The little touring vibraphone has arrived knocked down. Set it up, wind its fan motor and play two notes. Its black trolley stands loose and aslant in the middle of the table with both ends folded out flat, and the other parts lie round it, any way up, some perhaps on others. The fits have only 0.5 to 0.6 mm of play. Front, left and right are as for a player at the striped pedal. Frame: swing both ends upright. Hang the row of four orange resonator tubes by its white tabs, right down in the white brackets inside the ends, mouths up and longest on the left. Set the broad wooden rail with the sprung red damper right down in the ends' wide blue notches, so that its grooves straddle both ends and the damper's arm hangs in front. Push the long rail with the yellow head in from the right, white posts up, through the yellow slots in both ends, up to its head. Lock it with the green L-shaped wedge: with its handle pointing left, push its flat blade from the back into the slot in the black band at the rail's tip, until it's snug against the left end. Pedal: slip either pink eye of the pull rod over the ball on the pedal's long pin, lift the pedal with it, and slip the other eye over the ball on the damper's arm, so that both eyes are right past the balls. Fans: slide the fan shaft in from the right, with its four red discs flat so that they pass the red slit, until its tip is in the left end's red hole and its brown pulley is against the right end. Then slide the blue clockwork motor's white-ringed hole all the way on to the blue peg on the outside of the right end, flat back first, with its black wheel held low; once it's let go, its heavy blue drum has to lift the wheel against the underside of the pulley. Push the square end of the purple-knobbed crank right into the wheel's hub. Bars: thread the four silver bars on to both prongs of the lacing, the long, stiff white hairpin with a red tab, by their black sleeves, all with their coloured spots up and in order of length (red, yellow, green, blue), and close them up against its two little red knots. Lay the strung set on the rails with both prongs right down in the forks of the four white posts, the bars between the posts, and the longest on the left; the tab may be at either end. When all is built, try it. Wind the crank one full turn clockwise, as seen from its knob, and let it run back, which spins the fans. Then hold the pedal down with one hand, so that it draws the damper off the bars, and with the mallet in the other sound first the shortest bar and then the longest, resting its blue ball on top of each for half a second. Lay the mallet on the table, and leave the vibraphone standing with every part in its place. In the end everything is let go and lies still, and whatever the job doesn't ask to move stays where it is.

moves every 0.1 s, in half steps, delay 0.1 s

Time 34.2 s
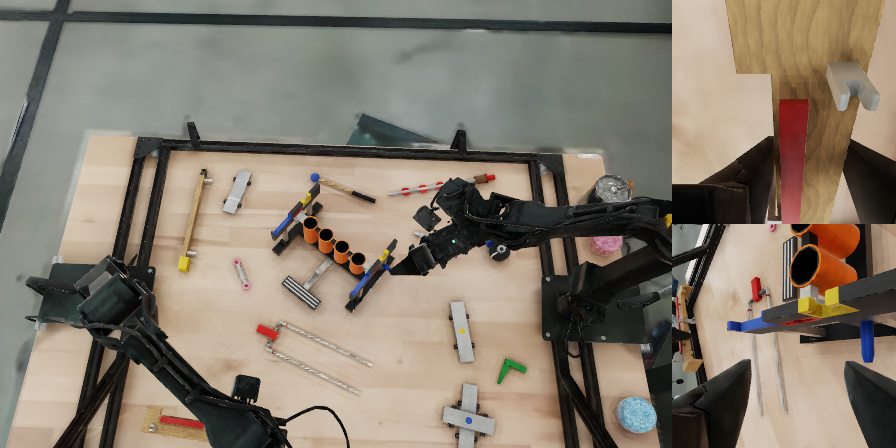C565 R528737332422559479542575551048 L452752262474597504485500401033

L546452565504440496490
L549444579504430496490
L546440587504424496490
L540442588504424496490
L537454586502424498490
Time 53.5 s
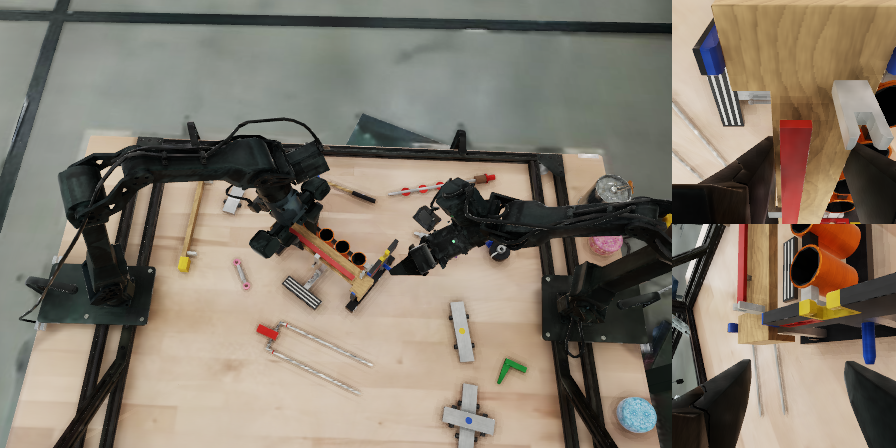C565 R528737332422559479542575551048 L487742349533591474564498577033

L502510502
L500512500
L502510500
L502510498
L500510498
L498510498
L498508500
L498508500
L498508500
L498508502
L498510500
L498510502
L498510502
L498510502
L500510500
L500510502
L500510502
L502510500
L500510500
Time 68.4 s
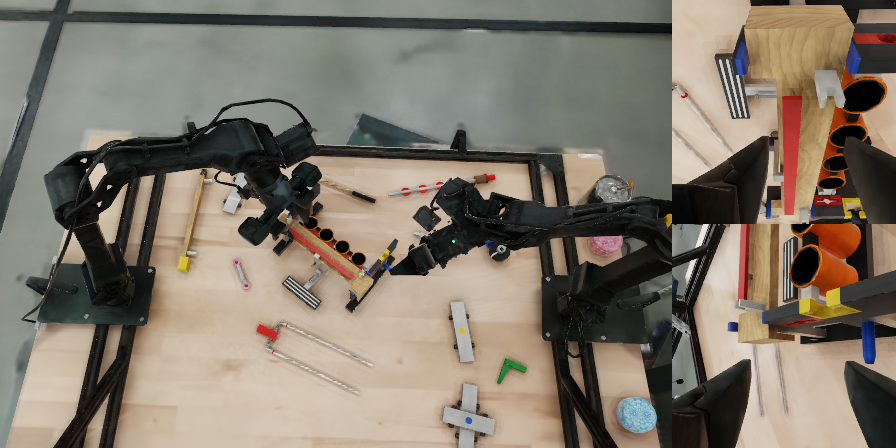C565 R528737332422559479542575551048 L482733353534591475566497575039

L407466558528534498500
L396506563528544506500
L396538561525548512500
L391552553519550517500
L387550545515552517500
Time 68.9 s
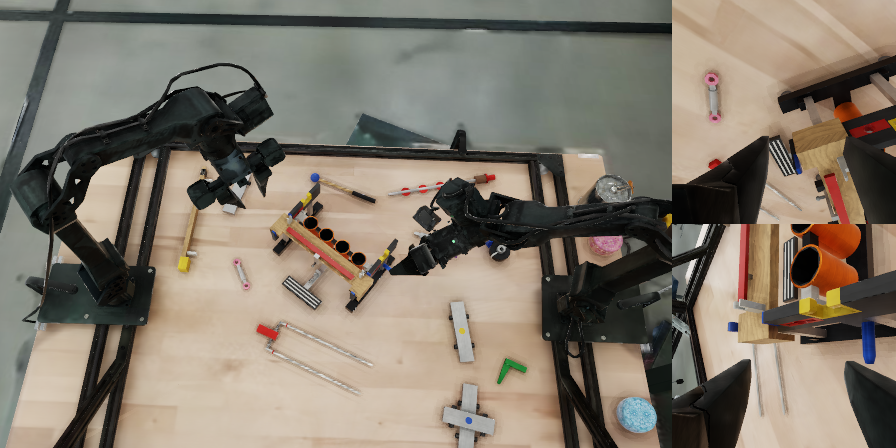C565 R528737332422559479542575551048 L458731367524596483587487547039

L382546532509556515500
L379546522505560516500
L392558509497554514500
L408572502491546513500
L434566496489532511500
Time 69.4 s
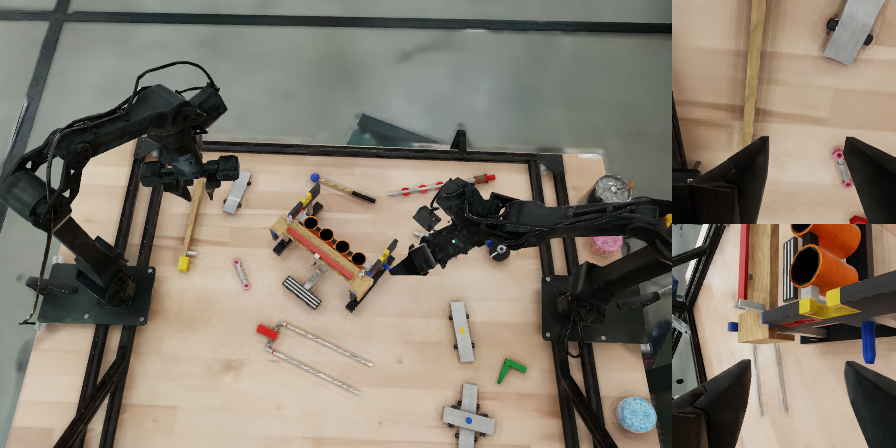C565 R528737332422559479542575551048 L430744373504598479600496502039

L451554493488524507500
L478528495494512504500
L492510499
hold
hold
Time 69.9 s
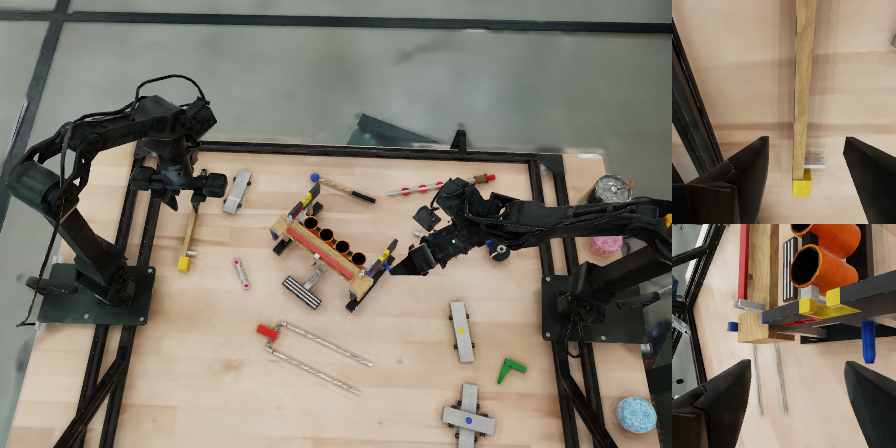C565 R528737332422559479542575551048 L422753372497596473599499488039

hold
hold
L500524494500500500485
L497548486500500500485
L497556484500500500491
L499548488
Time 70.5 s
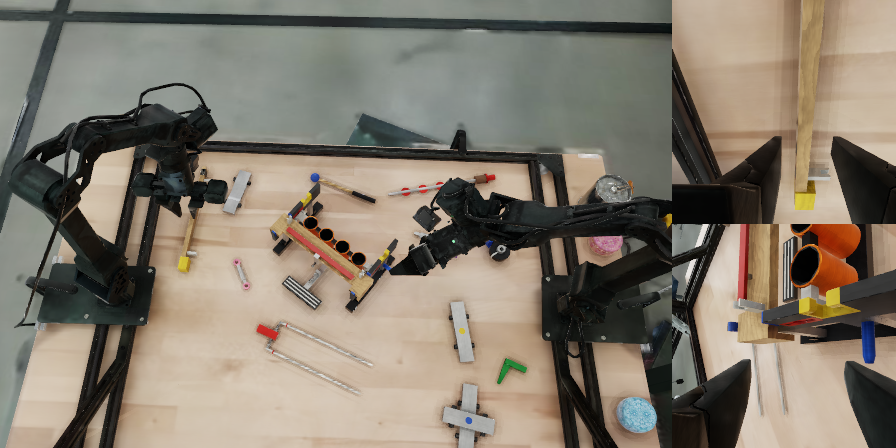C565 R528737332422559479542575551048 L422758371497596473599500488026

L499542490
L497542490
L500526494
L500508498
hold
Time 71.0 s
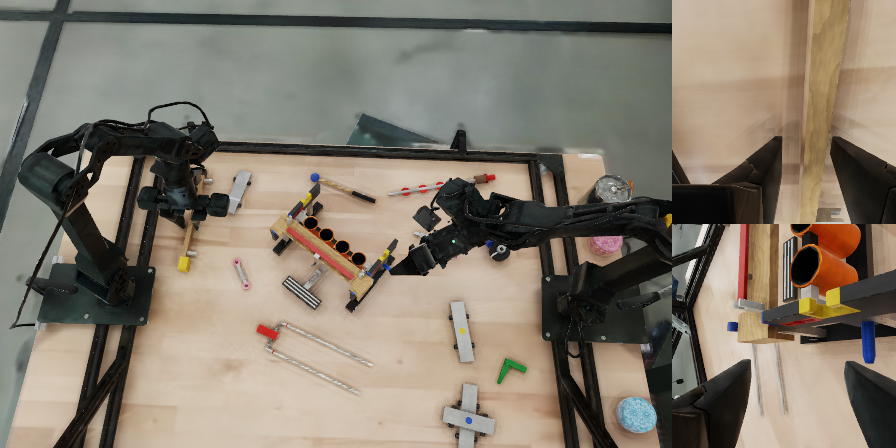C565 R528737332422559479542575551048 L421767369497596474599500488025

hold
L500500500500500500475
L500500500500498500475
L500500500500498500487
L500500500500500500491
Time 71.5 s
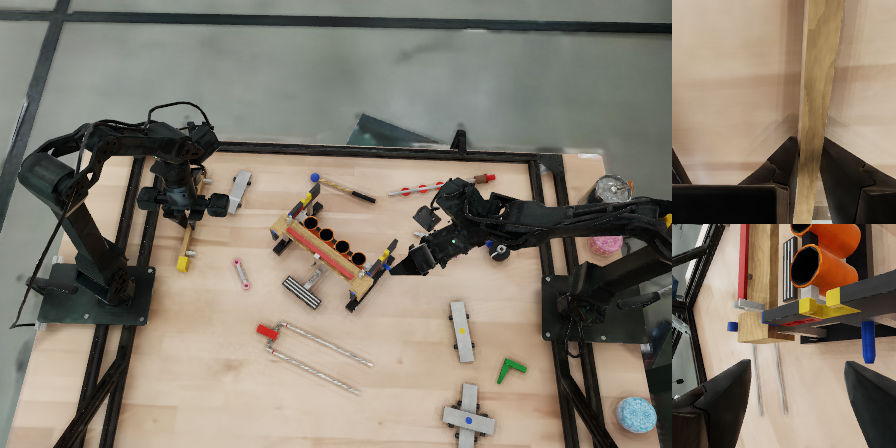C565 R528737332422559479542575551048 L421767369497596474599500488010

L500500500500500500491
L500500498500500500491
L500472500
L498446500
L500436500
L500440498
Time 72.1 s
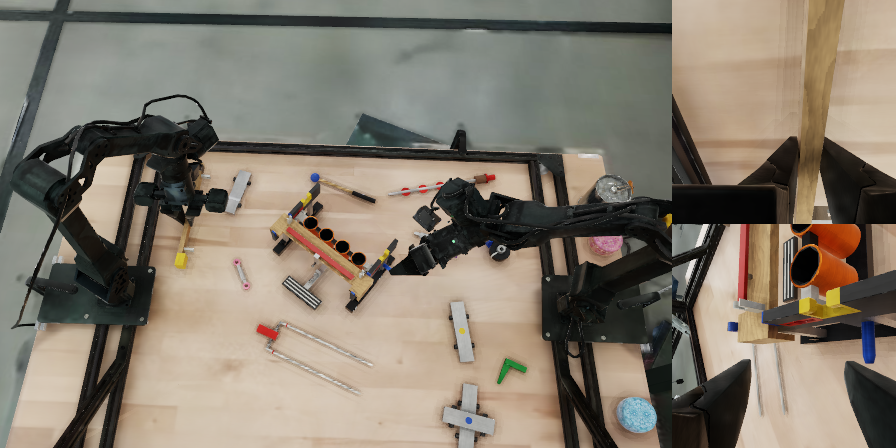C565 R528737332422559479542575551048 L421760369497596473599500488010

L500464500
L500488500
hold
hold
hold
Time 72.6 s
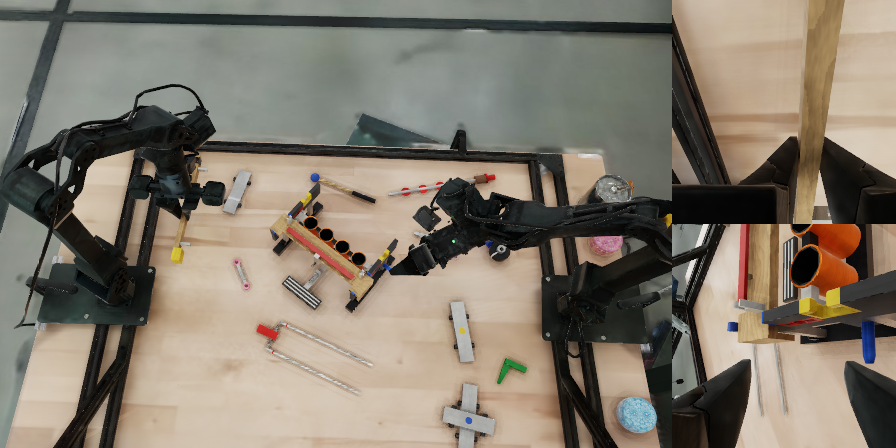C565 R528737332422559479542575551048 L421754369497596474599500488010

hold
R483474487490504501489 L532488500508492501491
R464450474480508501489 L564476500516482501491
R451420459468510502493 L595460488520472497491
R447404449462512500500 L609452475522468493491
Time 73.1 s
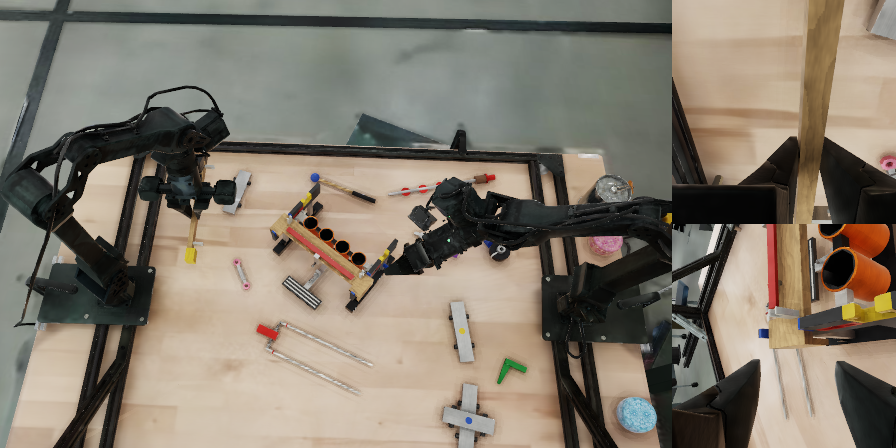C565 R523730329421556476544579543038 L430751368498598480600501496010

R454402443462510498500 L612448459519468489491
R462404442462510498500 L607446447513468485491
R475426451472508500500 L596444434507470482491
R484440463478506499500 L590442426505470480491
R495470482488502499500 L581444417499472480491
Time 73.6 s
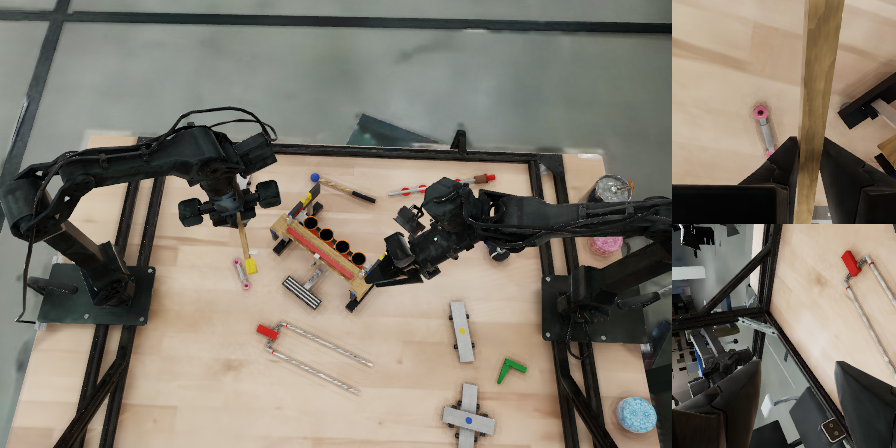C565 R514709316419549468547587514037 L456739355512599494597490522010

R498490496 L574442409495472478491
L587444422490474467491
L602446435487476457491
L603448447485480455491
L595446444481484457491
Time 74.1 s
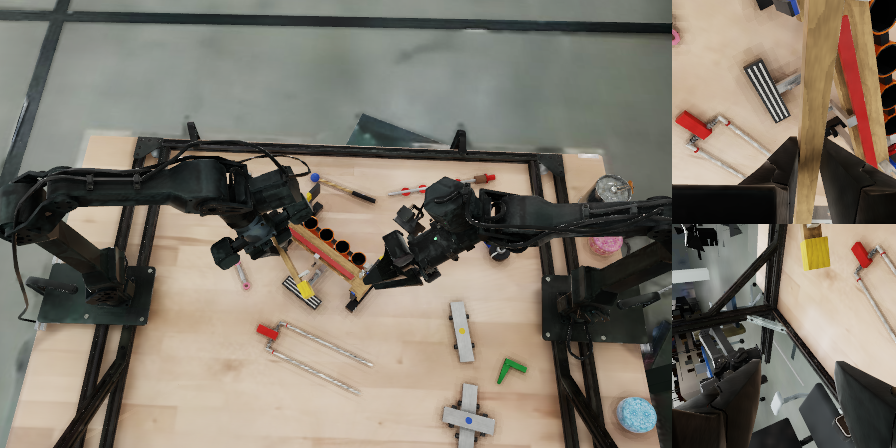C565 R513706315419548467547587511037 L478725337539592494583468545010

L571454455482488467491
L550462465484490475491
L525480482491496489491
L508494494
hold
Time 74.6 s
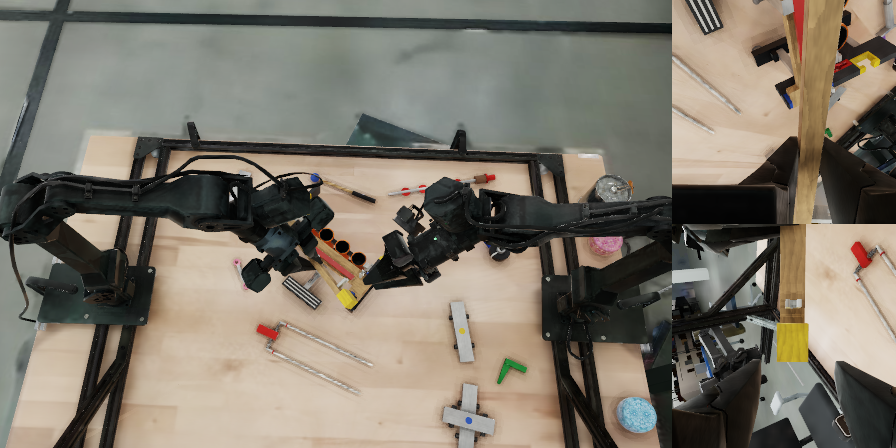C565 R513706315419548467547587511037 L492717328559580488571457556010

hold
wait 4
R481508491500502502500
R463518482
R459522481
R463520486500502502500
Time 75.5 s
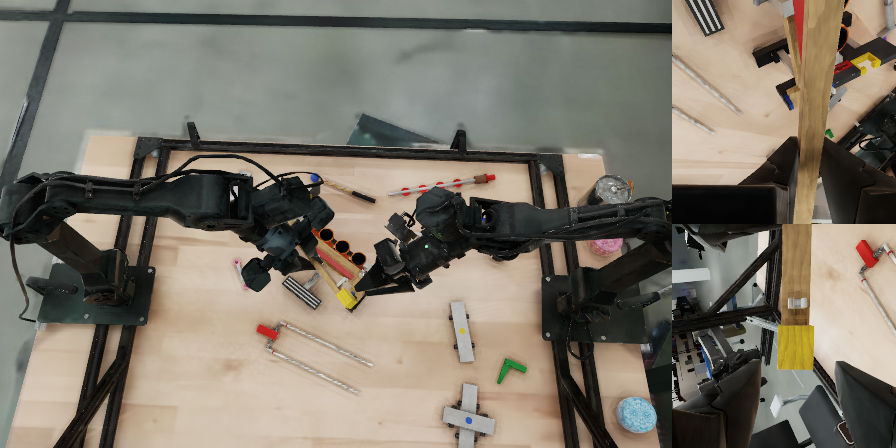C565 R509709312418548467547588511037 L492717328558580488571457556010

R465516488
R467516488
R482508493
R494502498
hold
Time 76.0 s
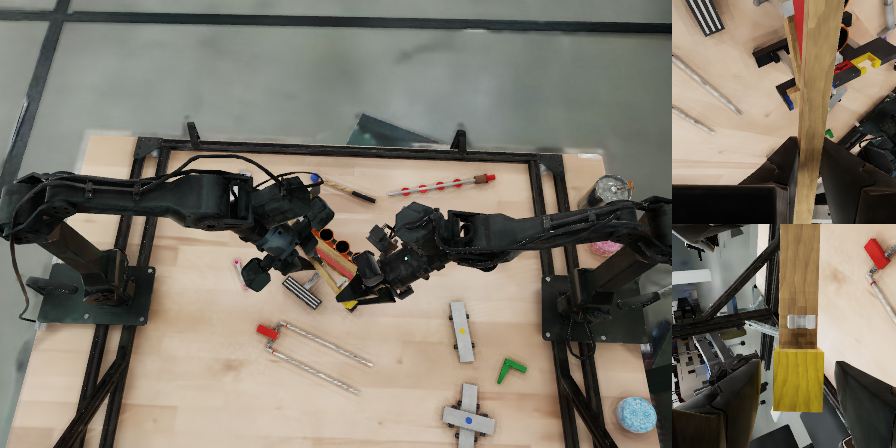C565 R502713310418547468546588511037 L492717328558580488571457556010

hold
R500498500500500500463
R500500500500500500463
R500498500500500500477
R500500500500500500480
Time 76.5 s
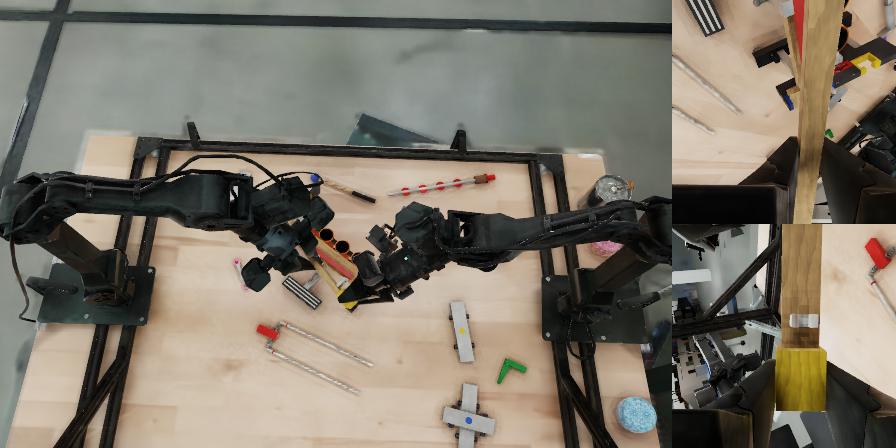C565 R502712310418547468546588511022 L492717328558580488571457556010

R500500498500500500480
R500500500500500500480
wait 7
L500500500500500500515
L500500498500500500515
L500500500500500500513
hold
hold
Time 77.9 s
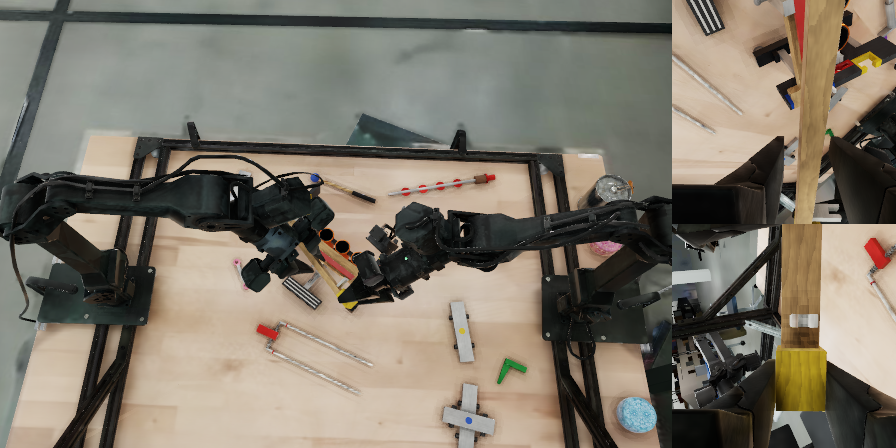C565 R502713310418547468546588511022 L492717328558580488571457556024

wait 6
R516516475511498485490 L482478503
R533532454524496472490 L466454506
R560540440542490459490 L467462518502516500500
R580544439551486453490 L474486528506534500500
R599530452557480454490 L491522543508554494500
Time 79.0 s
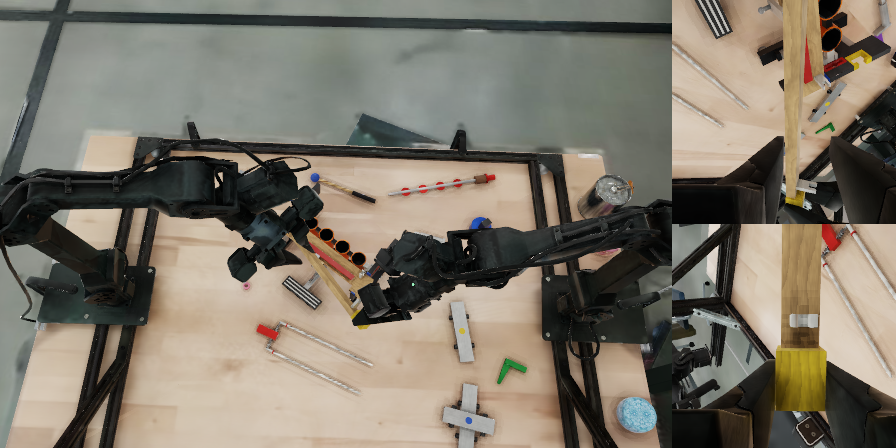C565 R511719300432569475562572530022 L487711330557580484574457551024

R606520465557478458490 L505544550505564488500
R609504485560474464490 L508552556505566478500
R610494495560472466490 L504542558502564468500
R611488505556470470490 L496534564503556458500
R611486511552470473490 L492526569503548450500
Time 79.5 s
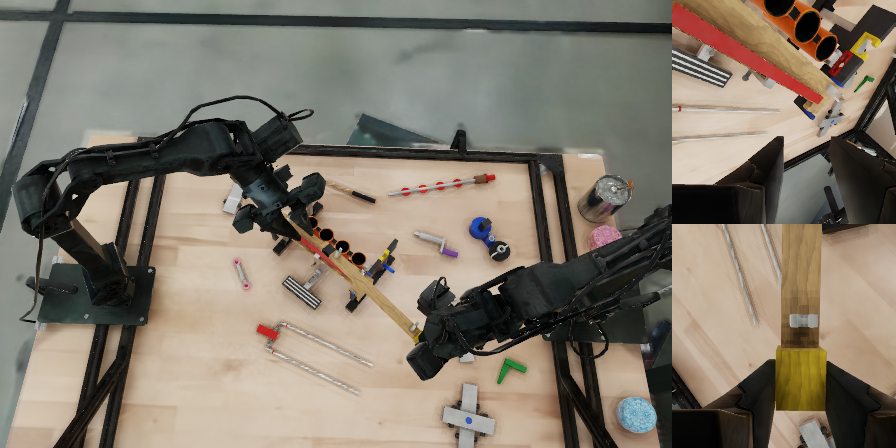C565 R538721294462592506567523571022 L487721344556570456580441507024

R607520507529484478490 L488518567505536448500
R602554500507498484490 L486510563507528447500
R596574500495506488490 L487504549505520456500
R595574506495504488490 L488502539506512464500
R575564513497504490490 L495500520503504482500
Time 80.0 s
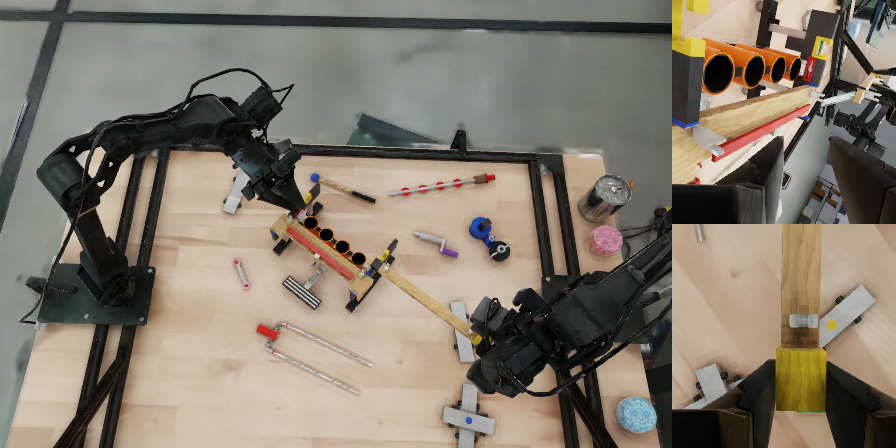C565 R564730296476596518563501578022 L484724359568545442547413487024

R555554513497504492490 L498502506
R519542517
R491536521
R487518513
R496508504
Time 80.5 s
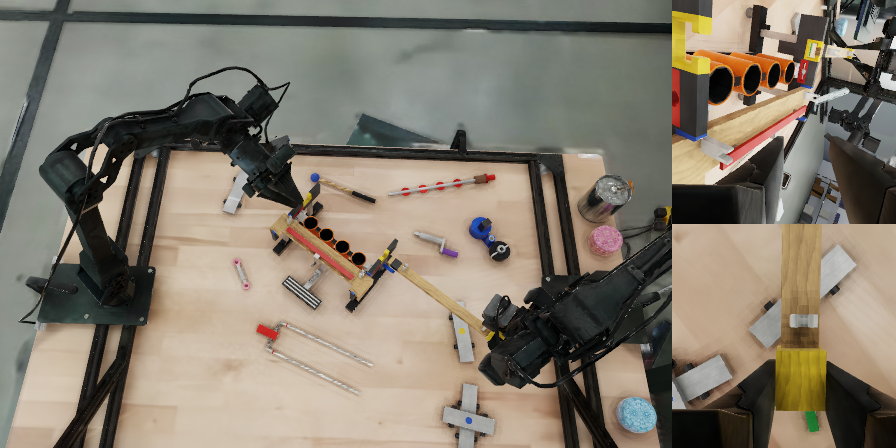C565 R572741300480597517564500577022 L483724361569542442543411486024

hold
hold
hold
hold
R496500502
R494500506
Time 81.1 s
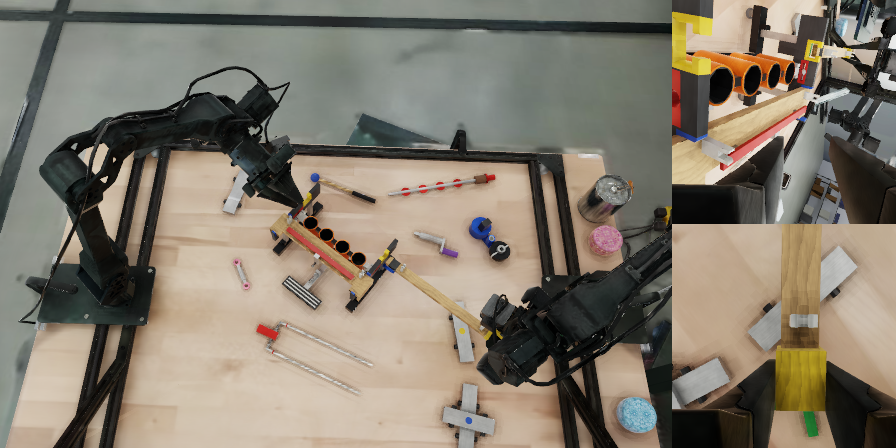C565 R572741300481597517564499577022 L483724361569542442543411486024

R492500506
R494500504
R492500503
R492500504
R490498505502500500490
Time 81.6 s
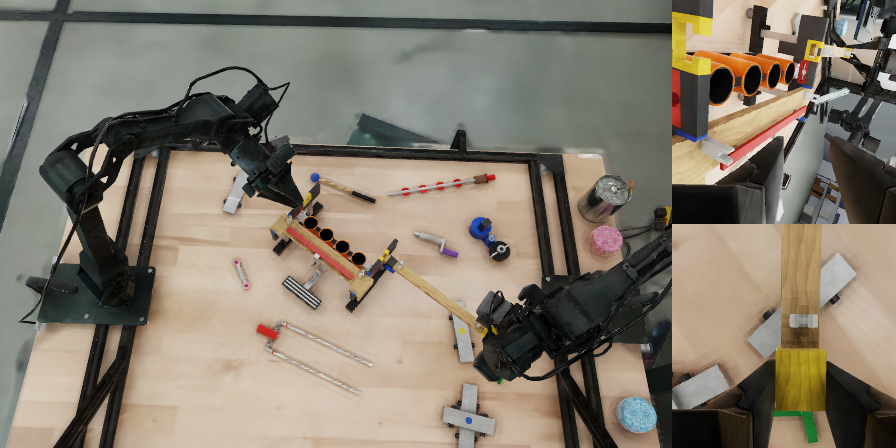C565 R570741302481597517564499577022 L483724361569542442543411486024

R492500506
R492500506
R490498507
R490500507
R492498504
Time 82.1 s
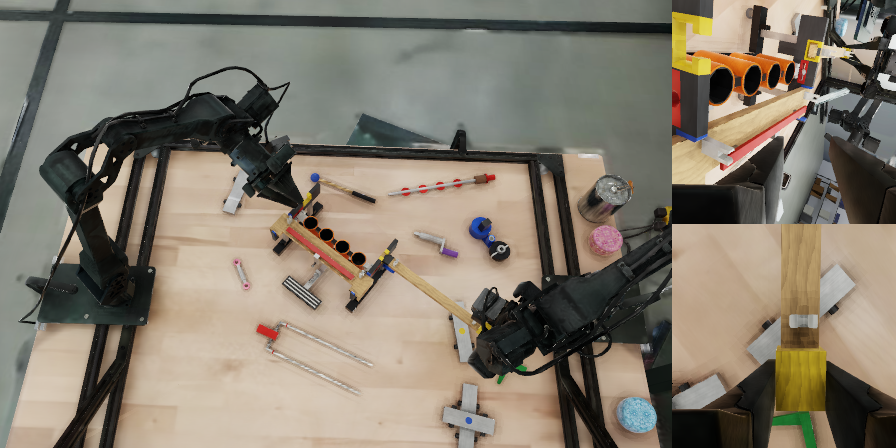C565 R568741303481597518564498577022 L483724361569542442543411486024

R492500506
R492500506
R490500507
R492500504
R494500502
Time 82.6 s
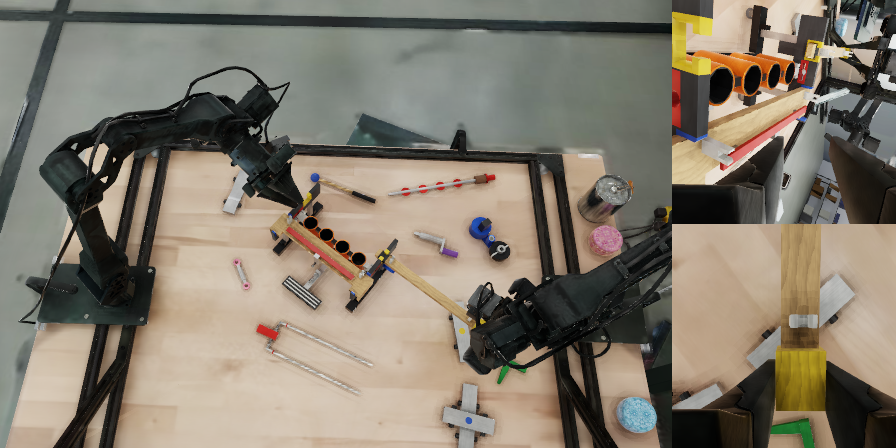C565 R567742305481597518564498577022 L483724361569542442543411486024

hold
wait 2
R487498509
R475500522
R460500533
R452500541
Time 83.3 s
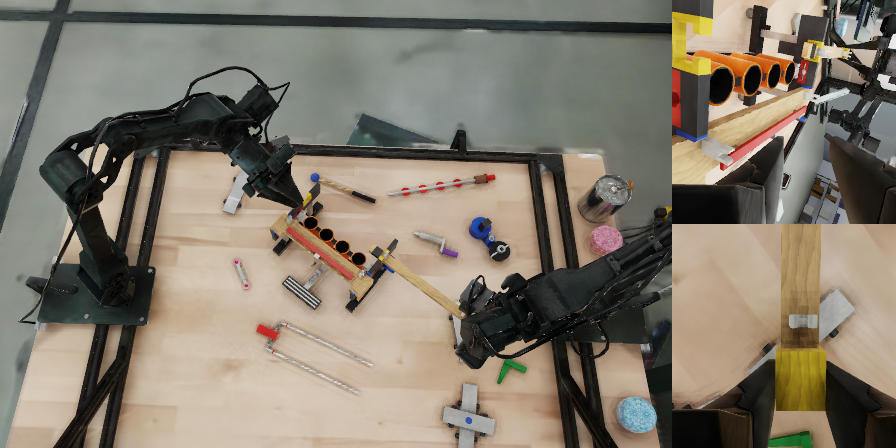C565 R563742308481597518564499576022 L483724361569542442543411486024

R449498543
R447498543
R447498543
R447498545
R447498543
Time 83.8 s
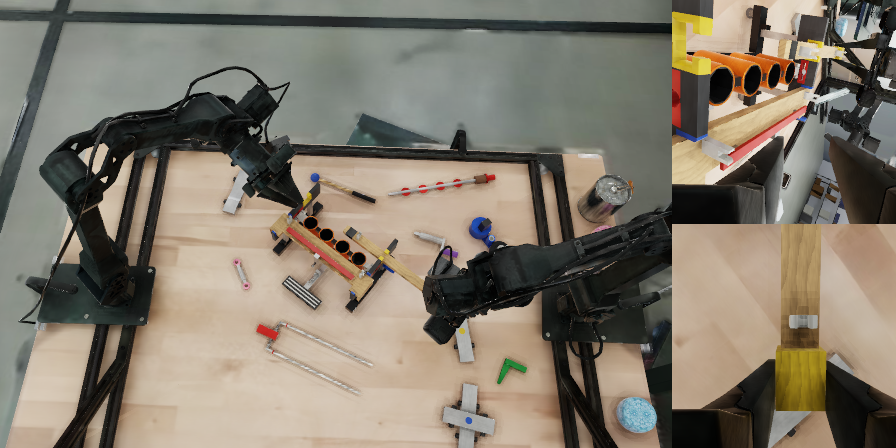C565 R550742318481597517564499576022 L483724361569542442543411486024

R449498543
R447498545
R447498545
R454498537
R462498530
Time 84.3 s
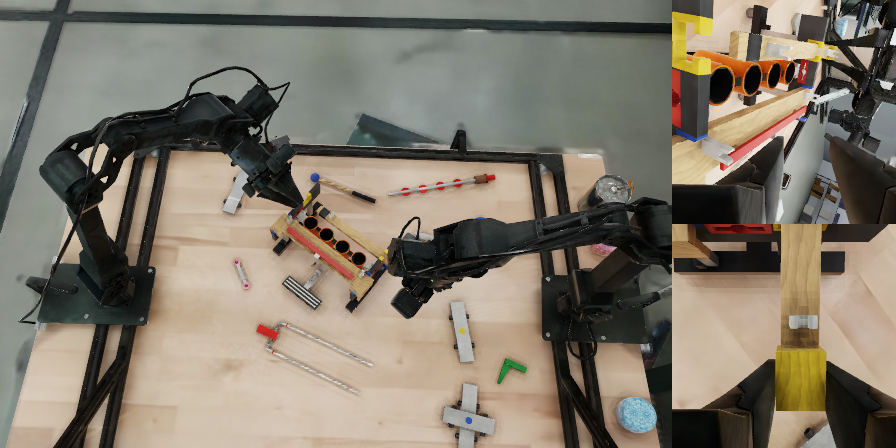C565 R537741329481597517564499577022 L483724361569542442543411486024

R479498517
R492500506
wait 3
R498500502
R494500504
R492500506
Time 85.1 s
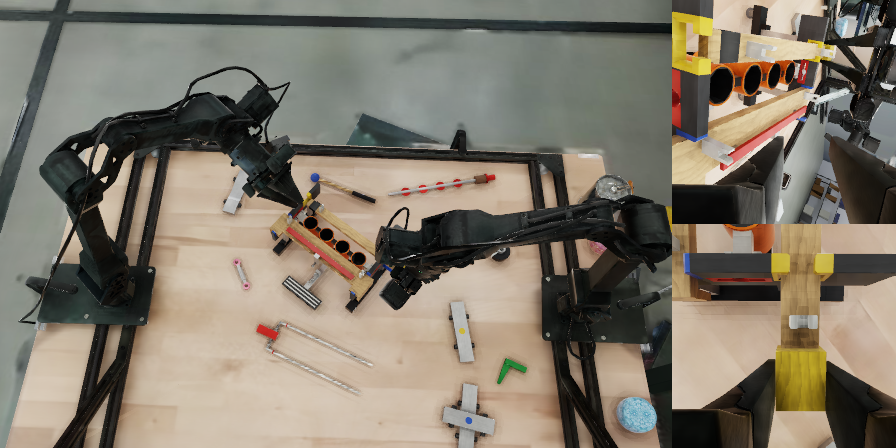C565 R533741332481597516564499577022 L483724361569542442543411486024

R492500506
R490498507
R492500506
R494500504
hold
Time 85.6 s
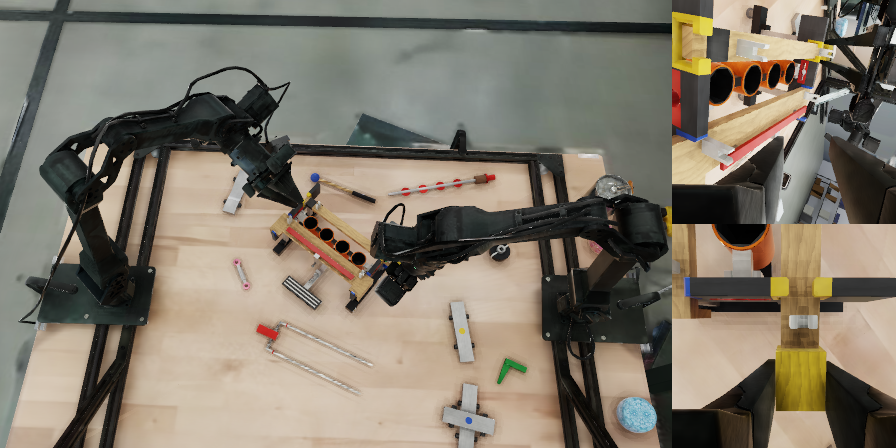C565 R531741334481597516564499577022 L483724361569542442543411486024

hold
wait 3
R492500506
R485500513
R481498517
R481498517
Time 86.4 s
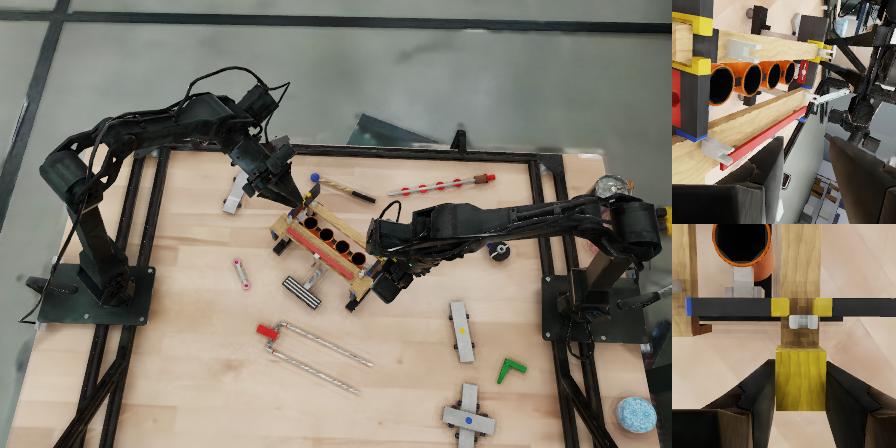C565 R529741335481597516564499577022 L483724361569542442543411486024

R485500511
R491498509
R496498504
R498498502
R498500502
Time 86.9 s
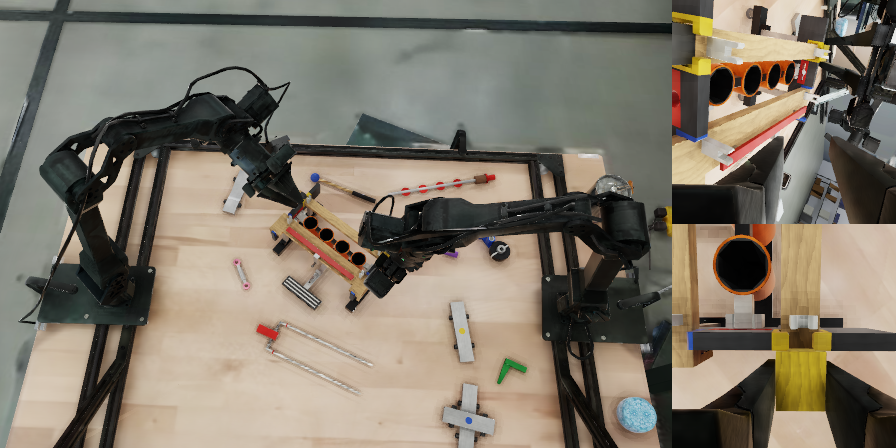C565 R527741337482597516564499577022 L483724361569542442543411486024

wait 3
R498500502500500500514
R498498502500500500506
R498500502500500500505
hold
hold
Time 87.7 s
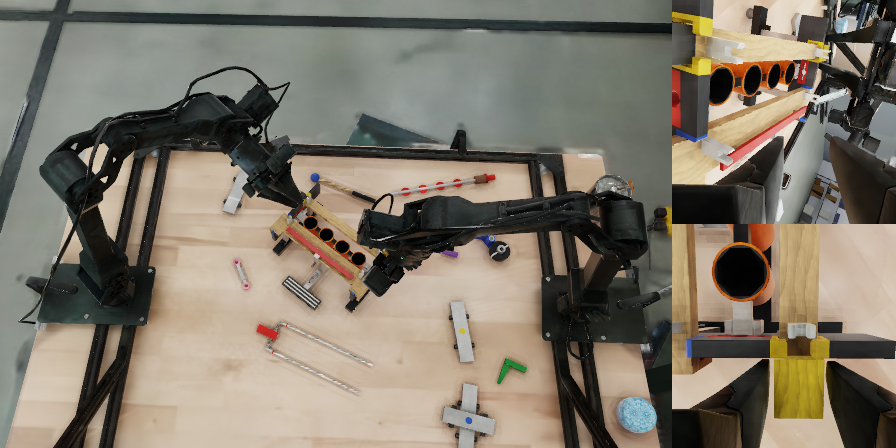C565 R526741338482597516564500576028 L483724361569542442543411486024

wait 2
R506472494
R513444487
R520442467500488498500
R527460446501476492500
R531496416501454488500
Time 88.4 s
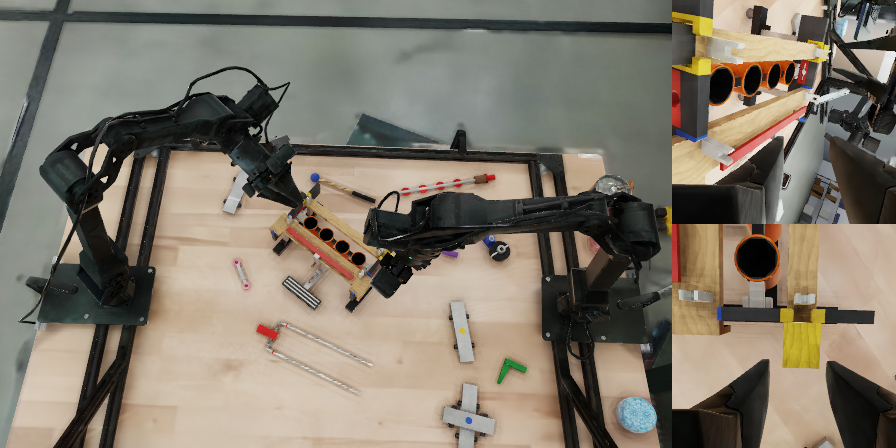C565 R529733333482597515560499580028 L483724361569542442543411486024

R540522397501440484500
R553538390503432482500
R560536396503432484500
R570536403503430484500
R574536409503428484500
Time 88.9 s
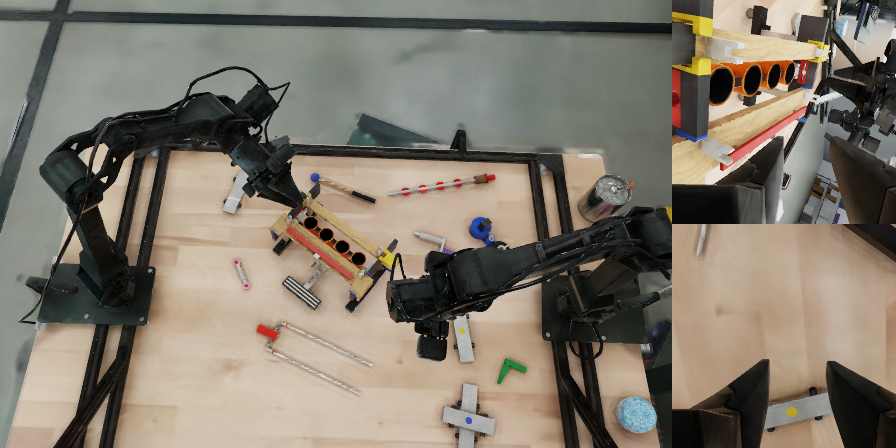C565 R541738309490599509510492599028 L483724361569542442543411486024

R583536419503428484500
R587538424503428482500
R592536438503428482500
R595534446505428484500
R592532460505432486500
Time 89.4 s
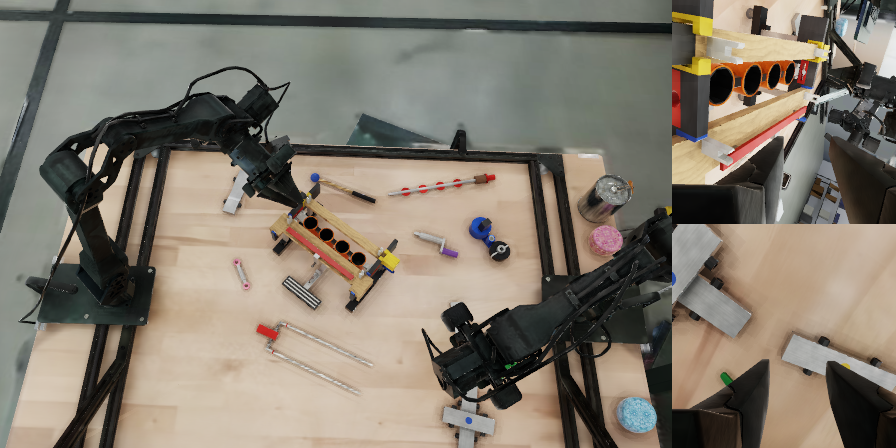C565 R563747290500600508448494585028 L483724361569542442543411486024

R588530468503436486500
R569522482503448488500
R553518489501460490500
R526508496502480496500
R510504499500494498500
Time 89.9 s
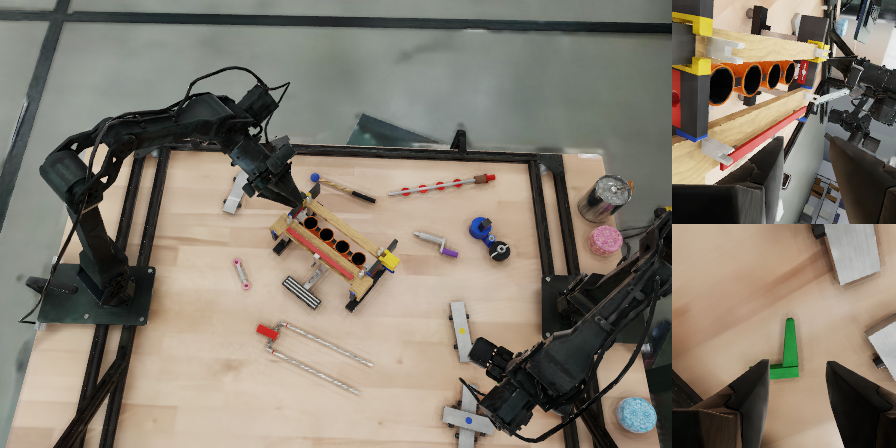C565 R581753285506599511416499554028 L483724361569542442543411486024

hold
hold
hold
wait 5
R500526504500500500493
R501552508500502500493
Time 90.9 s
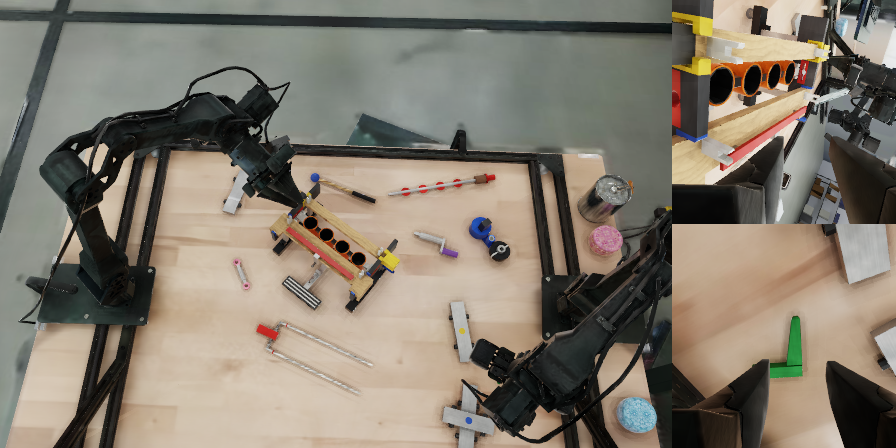C565 R581754285507599511415500553027 L483724361569542442543411486024

R503558508
R502550506
R502544506
R502542506
R500524502
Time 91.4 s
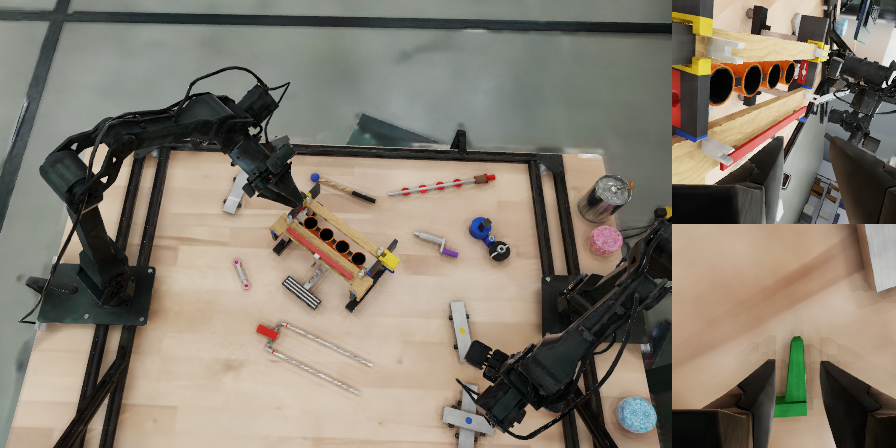C565 R582766286506599511416500554022 L483724361569542442543411486024

R500508500
hold
hold
hold
R500500500498500500479
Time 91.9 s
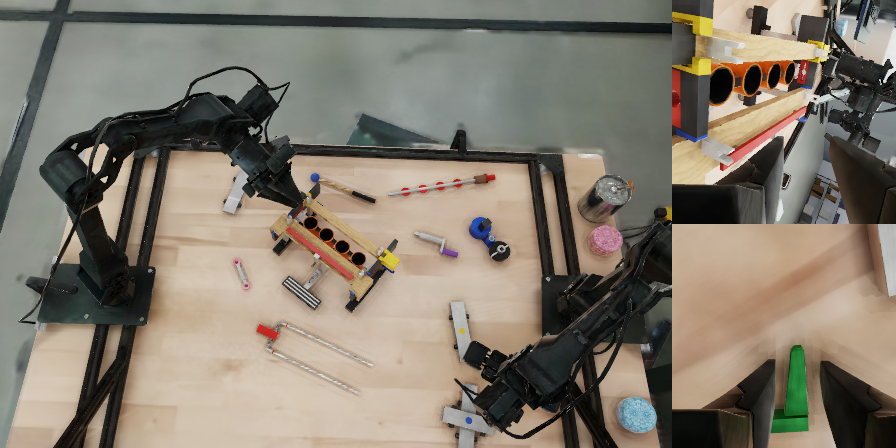C565 R582768287506599511416500554022 L483724361569542442543411486024

R500500502498500500479
R500500500498500500491
R500500500500500500493
R502500500500500500493
R500500500500500500493
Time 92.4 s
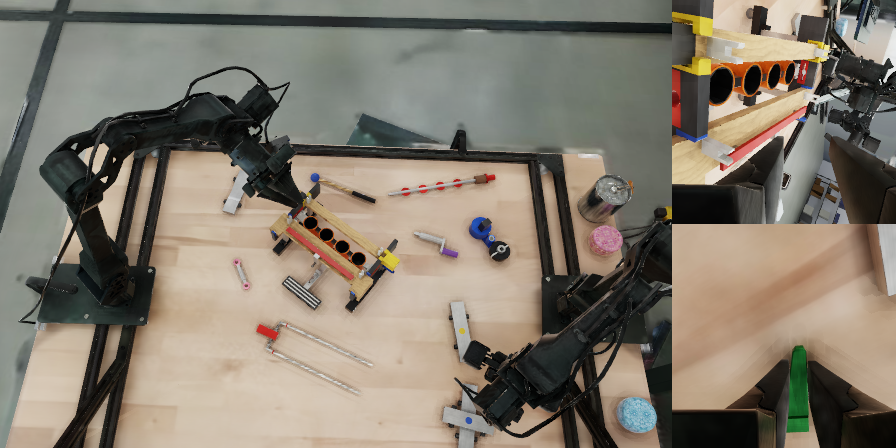C565 R582768287506599510416500554009 L483724361569542442543411486024

R500474502
R500446502
R502436500
R502440500
R500464498
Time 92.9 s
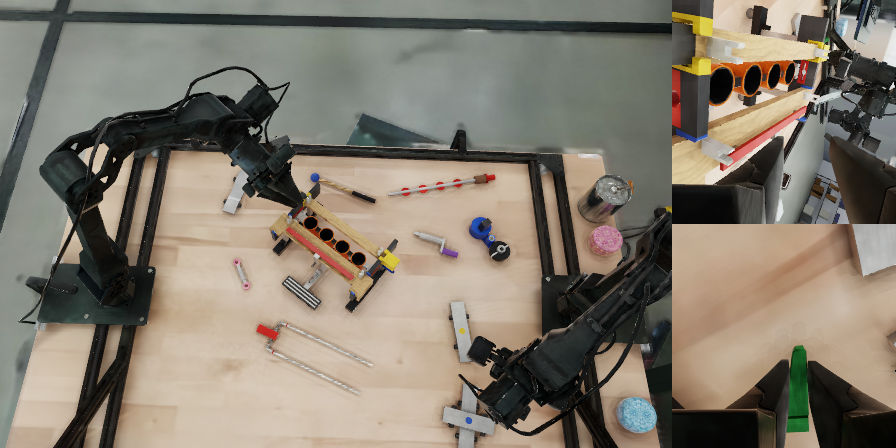C565 R582759287507599510416500554009 L483724361569542442543411486024

R500488498
hold
hold
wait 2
R470498500495516510493 L515482517495492508500
R440494500491532521493 L532466534487484515500
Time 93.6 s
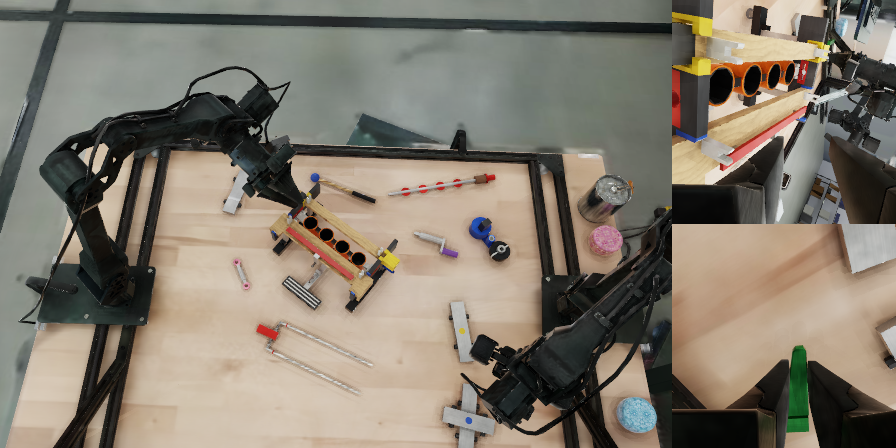C565 R581756287506599509416500555009 L484723361569542442543411487024

R406488506486550529493 L547444547477474521500
R388482511482558535493 L556432555473468524500
R381474526480562539493 L554428555473466524500
R384468535480564539493 L547432547473468522500
R387460547480562539493 L534446536477476515500
